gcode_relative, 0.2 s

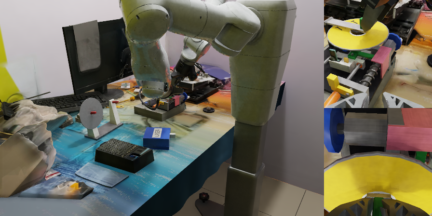R 403 -84 121, 51 -1 -86, 2 100 -1, 9. L 315 70 140, 34 -81 -47, -92 -39 0, 11. Camera -335 999 522, 55 -75 -36, -81 -59 -1

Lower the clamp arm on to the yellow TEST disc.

T1 G91 G1 X-0.6 Y-0.5 Z2.1 A0.0 B-0.2 C-0.1 S7.0
